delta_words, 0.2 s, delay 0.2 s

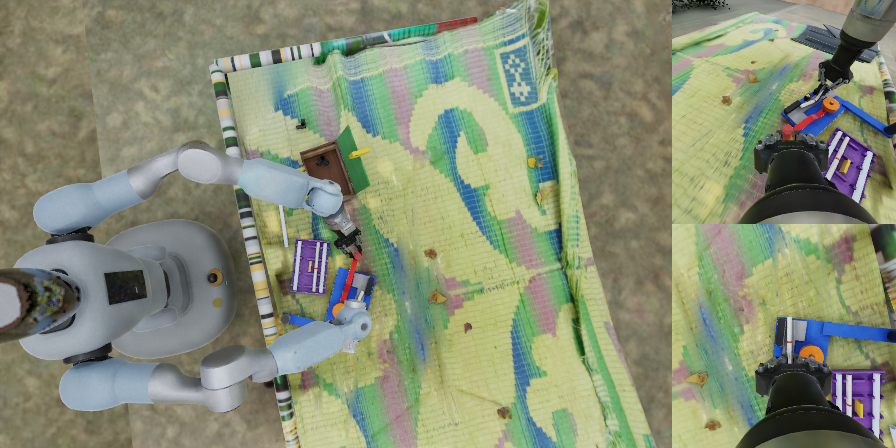R 63 1389 -180, 6 100 -5, -99 7 15, 10. L 71 1356 17, 34 76 -55, -81 -6 -59, 24. Camera 1429, 0 100 9, 100 0 0

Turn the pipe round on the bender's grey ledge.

R right 1 down 3 away 1 cw 1 open 15 L right 1 away 3 tipaway 0 close 12
